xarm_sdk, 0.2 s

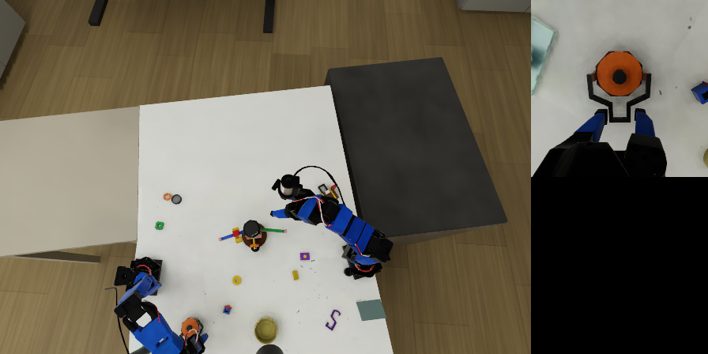R 146 -88 199, 37 54 -75, 80 -59 -3, 44. L -178 161 39, 0 0 -100, 56 -83 -1, 33. Camera -25 -43 894, 33 -1 -94, -8 -100 -1
right.set_servo_cartesian([146.0, -88.2, 199.0, -177.7, -41.2, 52.0])
right.set_gripper_position(326)
left.set_servo_cartesian([-177.6, 161.0, 39.4, -179.6, 0.0, 33.8])
left.set_gripper_position(247)

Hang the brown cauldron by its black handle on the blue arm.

right.set_servo_cartesian([146.0, -88.1, 199.1, -177.7, -41.2, 52.0])
right.set_gripper_position(325)
left.set_gripper_position(221)
